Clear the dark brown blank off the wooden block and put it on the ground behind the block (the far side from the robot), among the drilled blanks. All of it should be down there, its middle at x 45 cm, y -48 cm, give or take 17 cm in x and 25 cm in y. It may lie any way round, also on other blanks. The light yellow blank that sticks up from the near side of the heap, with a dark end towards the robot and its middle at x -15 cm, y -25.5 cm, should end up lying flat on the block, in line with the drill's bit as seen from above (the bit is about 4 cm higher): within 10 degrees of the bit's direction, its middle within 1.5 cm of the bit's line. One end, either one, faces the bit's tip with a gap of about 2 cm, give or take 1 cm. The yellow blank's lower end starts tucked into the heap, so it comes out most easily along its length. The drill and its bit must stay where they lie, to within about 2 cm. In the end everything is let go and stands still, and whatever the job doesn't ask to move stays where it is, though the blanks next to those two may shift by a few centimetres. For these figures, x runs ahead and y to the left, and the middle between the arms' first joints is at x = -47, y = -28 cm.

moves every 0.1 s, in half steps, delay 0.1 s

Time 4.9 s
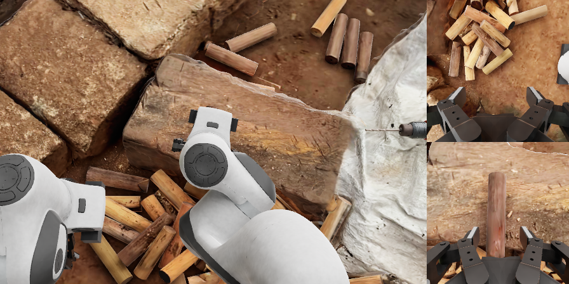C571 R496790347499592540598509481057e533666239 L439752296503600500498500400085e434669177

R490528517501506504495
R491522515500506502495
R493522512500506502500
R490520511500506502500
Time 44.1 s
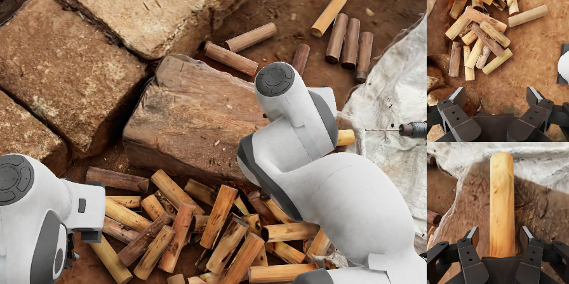C571 R551798356529596503506501400058e548674254 L439752296503600500498500400085e434669177

R468356489
R466344488
R474388486
R484438487
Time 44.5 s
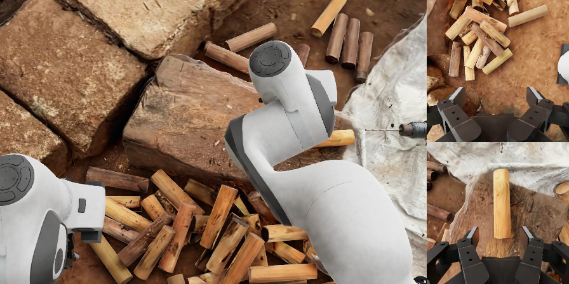C571 R547778356529595503505502400058e544669246 L439752296503600500498500400085e434669177

R493484487495496503500
R495510489493496504500
R496516491493496504500
R496516491493496504500
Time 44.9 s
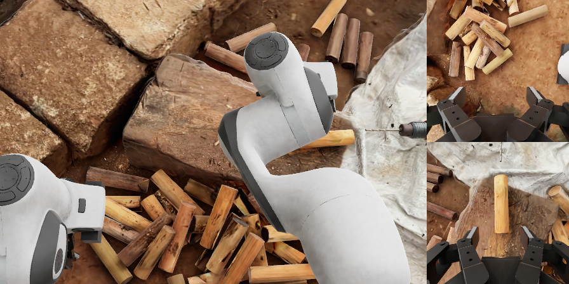C571 R546771355530595504506502400058e542667242 L439752296503600500498500400085e434669177

R497514495495498503500
R497508497
hold
hold
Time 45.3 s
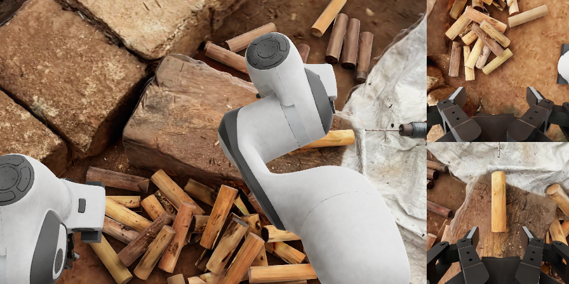C571 R546773354529596502507500400058e543668243 L439752296503600500498500400085e434669177

hold
hold
hold
hold
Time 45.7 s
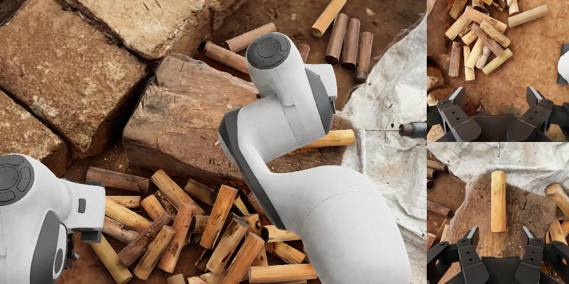C571 R545773354529596502507500400058e543668243 L439752296503600500498500400085e434669177

hold
hold
hold
hold
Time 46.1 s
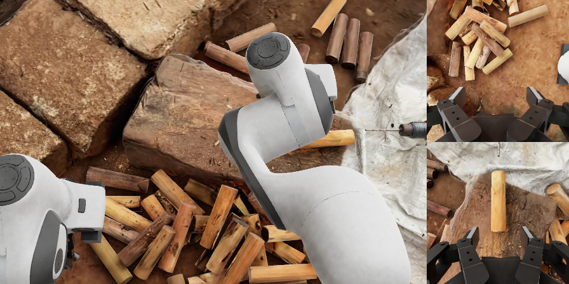C571 R545773354529596502507500400058e543668243 L439752296503600500498500400085e434669177

hold
hold
hold
hold
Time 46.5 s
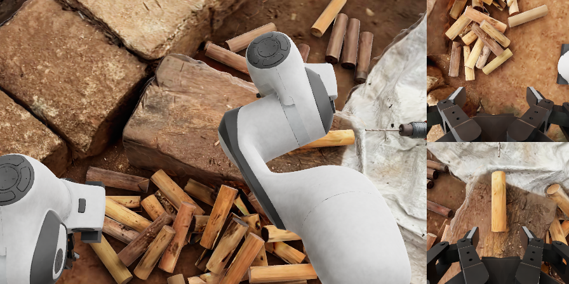C571 R545773354529596502507500400058e543668243 L439752296503600500498500400085e434669177

hold
hold
hold
hold
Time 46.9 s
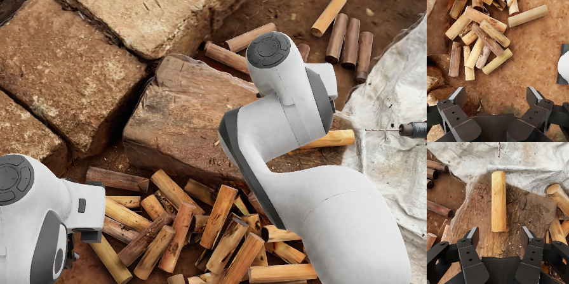C571 R545773354529596502507500400058e543668243 L439752296503600500498500400085e434669177

done
